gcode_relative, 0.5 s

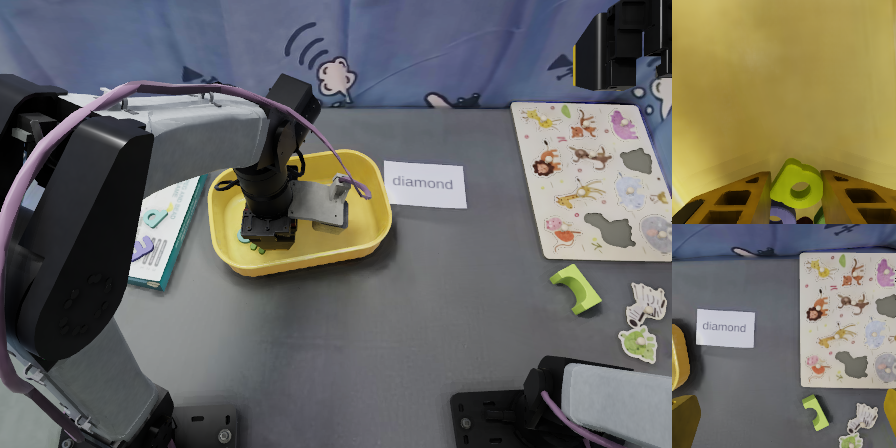R 273 -272 310, 47 0 -88, -1 -100 0, 94. L 267 79 15, 0 -6 -100, -100 7 0, 25. Camera -25 33 625, 44 -5 -90, -5 -100 3

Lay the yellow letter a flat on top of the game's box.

T2 G91 G1 X2.1 Y2.9 Z65.1 A0.2 B0.0 C1.2 S13.6
